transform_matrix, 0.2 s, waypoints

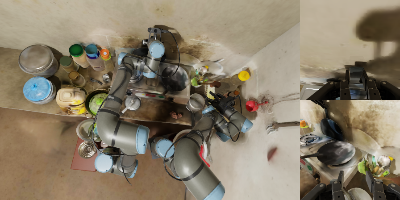R 288 -561 299, 85 24 -47, 28 -96 0, 50. L 704 -239 385, 71 -16 -69, -22 -98 0, 30. Camera 84 -5 1222, 25 -15 -96, -21 -97 10
right matrix: 0.453 0.279 0.847 0.288 0.136 -0.960 0.243 -0.561 0.881 0.005 -0.473 0.299; gripper: 0.050
left matrix: 0.671 -0.221 0.708 0.704 -0.153 -0.975 -0.160 -0.239 0.726 -0.001 -0.688 0.385; gripper: 0.030

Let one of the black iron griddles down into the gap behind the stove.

right matrix: 0.451 0.268 0.852 0.288 0.128 -0.964 0.235 -0.561 0.883 0.003 -0.469 0.299
left matrix: 0.674 -0.220 0.705 0.704 -0.154 -0.975 -0.158 -0.239 0.723 -0.002 -0.691 0.357; gripper: 0.000
